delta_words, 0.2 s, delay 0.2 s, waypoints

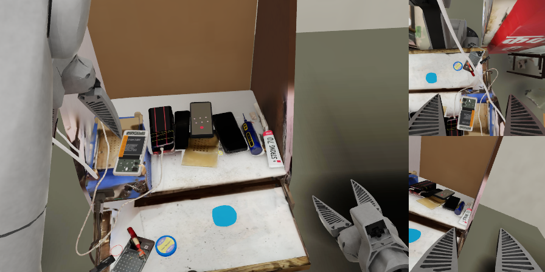R 272 670 452, -11 35 93, 92 -33 23, 78. L -242 503 481, 3 100 -2, -99 3 -10, 119. Camera 906, -2 73 69, 100 2 0

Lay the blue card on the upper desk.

R left 40 down 22 away 31 tipaway 4 ccw 13 tipright 5 open 2
